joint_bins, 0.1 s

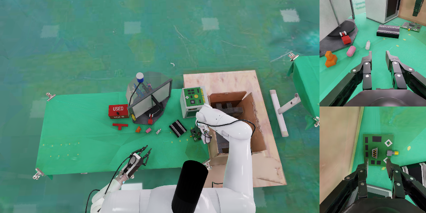R joints 99 -73 -100 59 -102 -72 -62, 427 -210 80, 3 -10 -99, -29 95 -11, 38. L joints -6 66 -1 -48 42 62 53, 317 136 99, 73 -60 -34, -63 -77 0, 29. Camera 53 59 1468, 38 0 -93, -2 -100 -1

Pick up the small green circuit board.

124 129 122 141 114 133 147 96 128 128 128 128 128 128 128 74
